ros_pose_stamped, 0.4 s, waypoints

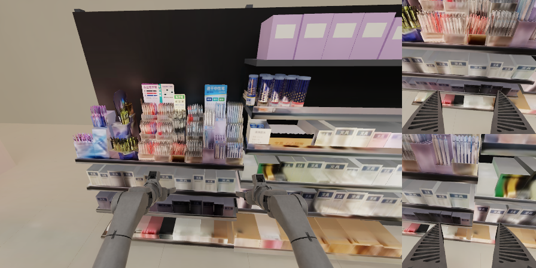R 522 -232 24, 76 -1 -66, 1 -100 3, 119. L 533 221 44, 77 -1 -64, -1 -100 0, 119. Base. Camera -108 23 678, 90 -1 -44, -1 -100 0
right_pose: {position: {x: 0.5217, y: -0.2318, z: 0.0245}, orientation: {x: 0.910, y: 0.010, z: 0.415, w: 0.011}}
right_gripper: {position: 0.1187}
left_pose: {position: {x: 0.5334, y: 0.2214, z: 0.0436}, orientation: {x: 0.905, y: -0.005, z: 0.425, w: 0.003}}
left_gripper: {position: 0.1189}
base: {forward: 0.0000, left: 0.0000, turn_left: 0.000}

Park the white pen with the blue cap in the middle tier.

right_gripper: {position: 0.1185}
base: {forward: 0.0200, left: 0.0034, turn_left: 0.015}
